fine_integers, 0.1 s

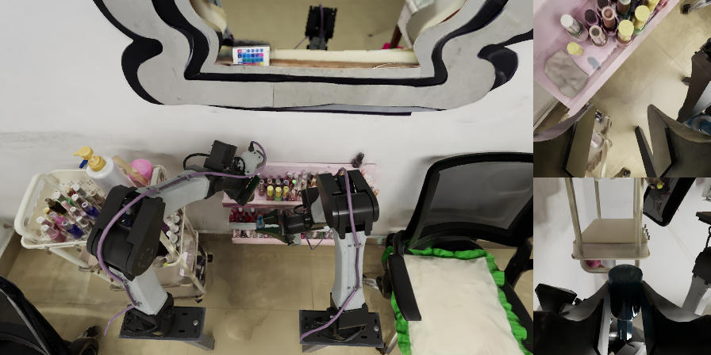R 279 -9 100, -6 93 -35, -100 -6 1, 27. L 373 36 154, 42 -50 -75, -74 -67 3, 54. Camera -97 -41 950, 55 1 -83, 3 -100 0
27938,-876,9989,-15210,14359,10588,2739,37334,3628,15369,24555,-10733,8996,5434

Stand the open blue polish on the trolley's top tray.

27917,-882,9990,-15205,14364,10596,0,34593,1888,18562,25006,-9774,9934,5430
